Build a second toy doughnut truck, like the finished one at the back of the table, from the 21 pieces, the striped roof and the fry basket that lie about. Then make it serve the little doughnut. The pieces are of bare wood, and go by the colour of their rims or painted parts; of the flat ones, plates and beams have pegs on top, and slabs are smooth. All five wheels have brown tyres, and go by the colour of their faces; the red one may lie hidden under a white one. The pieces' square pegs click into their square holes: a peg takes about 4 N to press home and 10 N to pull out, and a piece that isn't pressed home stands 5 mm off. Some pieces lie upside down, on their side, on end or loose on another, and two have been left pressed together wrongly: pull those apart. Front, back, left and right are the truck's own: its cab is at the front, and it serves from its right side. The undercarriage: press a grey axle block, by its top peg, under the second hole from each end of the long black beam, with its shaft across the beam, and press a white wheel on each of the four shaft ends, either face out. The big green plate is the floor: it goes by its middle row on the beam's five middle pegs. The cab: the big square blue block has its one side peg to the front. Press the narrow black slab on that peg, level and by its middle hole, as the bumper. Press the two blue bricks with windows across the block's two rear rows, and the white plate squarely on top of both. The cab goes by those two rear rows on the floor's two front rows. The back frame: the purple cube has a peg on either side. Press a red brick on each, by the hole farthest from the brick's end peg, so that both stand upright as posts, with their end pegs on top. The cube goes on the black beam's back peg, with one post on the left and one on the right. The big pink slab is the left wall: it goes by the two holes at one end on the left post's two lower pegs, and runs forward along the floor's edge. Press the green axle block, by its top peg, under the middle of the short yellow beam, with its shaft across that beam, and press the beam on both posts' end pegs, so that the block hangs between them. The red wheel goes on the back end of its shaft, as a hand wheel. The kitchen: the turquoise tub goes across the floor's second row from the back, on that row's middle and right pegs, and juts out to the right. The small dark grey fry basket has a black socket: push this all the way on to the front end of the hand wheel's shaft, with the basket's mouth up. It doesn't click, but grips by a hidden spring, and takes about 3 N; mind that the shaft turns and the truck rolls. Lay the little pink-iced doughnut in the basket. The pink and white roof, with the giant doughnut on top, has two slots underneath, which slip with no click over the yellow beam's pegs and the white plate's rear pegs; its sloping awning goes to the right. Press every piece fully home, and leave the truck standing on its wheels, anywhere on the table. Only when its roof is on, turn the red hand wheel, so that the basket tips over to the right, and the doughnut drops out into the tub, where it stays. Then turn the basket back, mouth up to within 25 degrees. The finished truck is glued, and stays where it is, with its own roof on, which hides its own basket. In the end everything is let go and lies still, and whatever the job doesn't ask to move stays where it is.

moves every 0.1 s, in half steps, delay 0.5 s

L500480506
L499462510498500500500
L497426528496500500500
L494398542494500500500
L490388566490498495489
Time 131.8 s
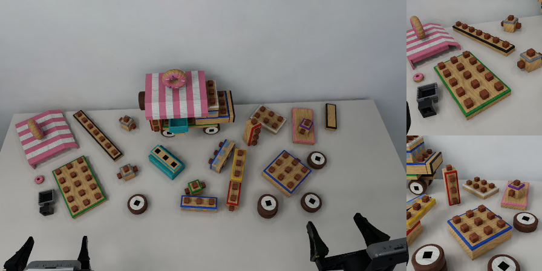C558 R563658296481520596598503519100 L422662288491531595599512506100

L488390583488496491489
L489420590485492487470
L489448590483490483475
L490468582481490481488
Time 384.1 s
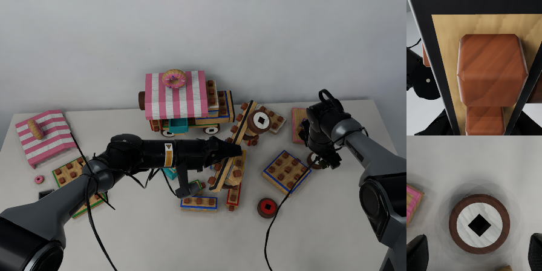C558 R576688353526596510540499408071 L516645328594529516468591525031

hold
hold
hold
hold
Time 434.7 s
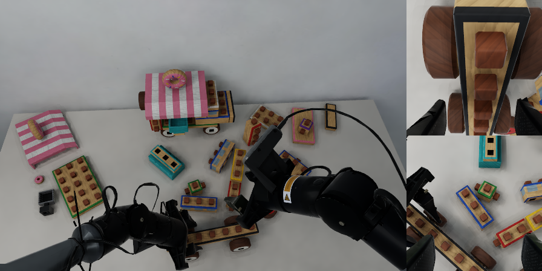C558 R513637303450577540562500578061 L493683294550586511477501597053

L434470569510496507500
L433486558506496508500
L431496554503496510500
L427504552501496510500
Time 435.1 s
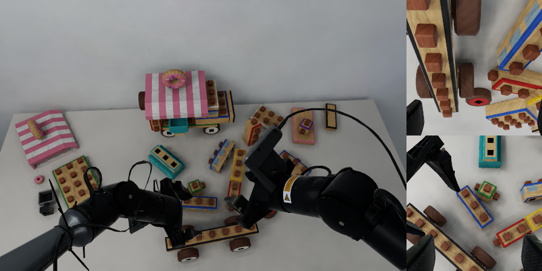C558 R513637303450577540562500578061 L489670309555582519473496596090

L425508550499496510500
L423508546499496510500
L420508542497494510500
L420510540497494512500
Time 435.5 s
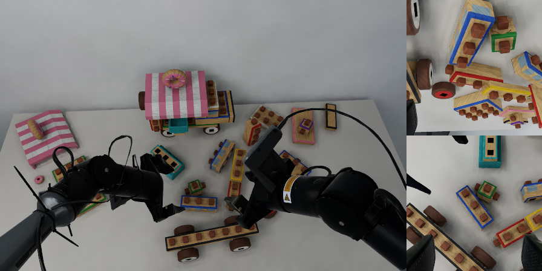C558 R513637303450577540562500578061 L478666318551582524469492595090

L418510536497496510500
L414510531497496510500
L414508527497496510500
L413508523495494510500
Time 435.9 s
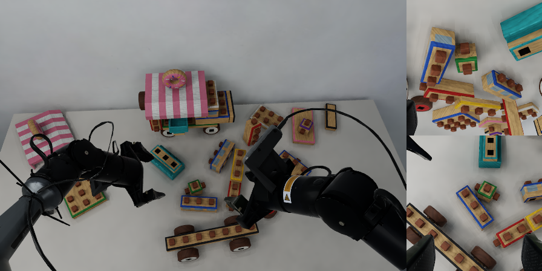C558 R513637303450577540562500578061 L467667325547584526466491594090

L413508521495494510500
L411510517495494510500
L411514513496494508500
L411516509494494508500
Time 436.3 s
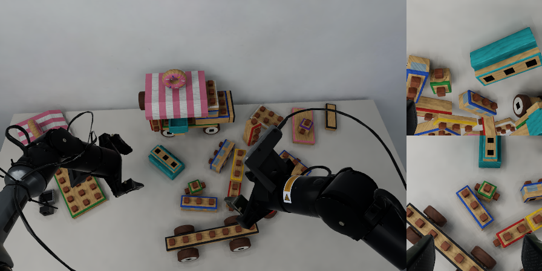C558 R513637303450577540562500578061 L453668330542587527462490592090

L412520505494494508500
L414530501492492508500
L416540498490490505500
L418544496488488503500
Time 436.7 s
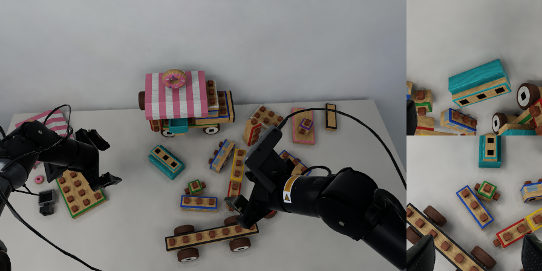C558 R513637303450577540562500578061 L439668333538589527458491590090

L428546492488488503500
L438546491490490503500
L450542491492492504500
L458536492494494504500
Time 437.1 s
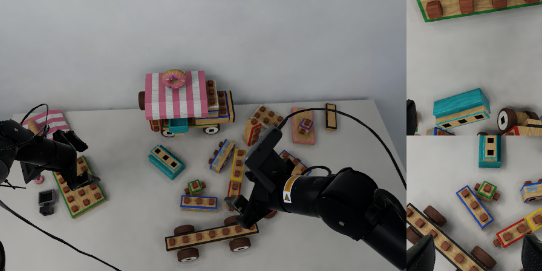C558 R513637303450577540562500578061 L425672333534591525452493588090

L470528494496496502500
L478530495496496502500
L482532497
L484532497
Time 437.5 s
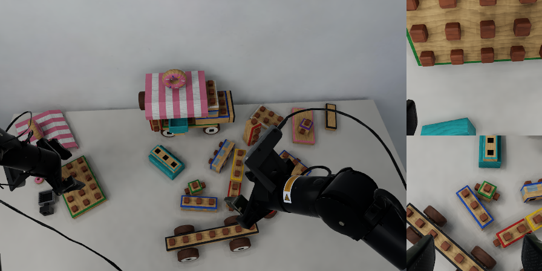C558 R513637303450577540562500578061 L415678332532592522446498584090

L486530497496498502500
L488526499
L492526502
L496526502
